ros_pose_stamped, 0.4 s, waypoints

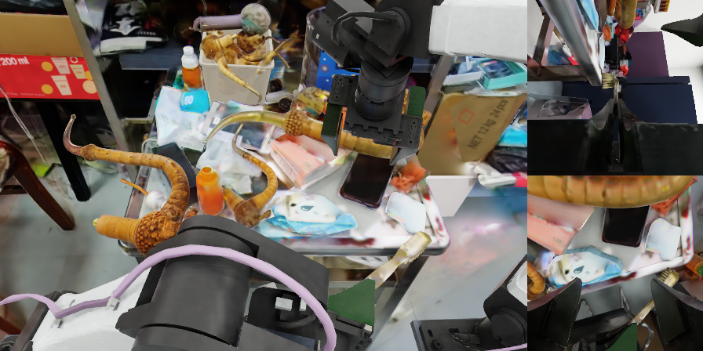R 264 -136 140, 40 -18 -90, -33 -94 5, 83. L 79 -115 41, 94 -35 -1, 0 -5 100, 4. Camera -159 51 550, 67 -4 -74, -4 -100 2
right_pose: {position: {x: 0.2642, y: -0.1361, z: 0.1395}, orientation: {x: 0.962, y: -0.158, z: 0.216, w: 0.061}}
right_gripper: {position: 0.0831}
left_pose: {position: {x: 0.0787, y: -0.1154, z: 0.0409}, orientation: {x: 0.596, y: 0.391, z: 0.414, w: 0.567}}
left_gripper: {position: 0.0042}

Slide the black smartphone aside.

right_pose: {position: {x: 0.2624, y: -0.1477, z: 0.0699}, orientation: {x: 0.934, y: -0.252, z: 0.243, w: 0.075}}
right_gripper: {position: 0.0841}
left_pose: {position: {x: 0.0721, y: -0.1191, z: 0.0488}, orientation: {x: 0.588, y: 0.390, z: 0.393, w: 0.589}}
left_gripper: {position: 0.0000}
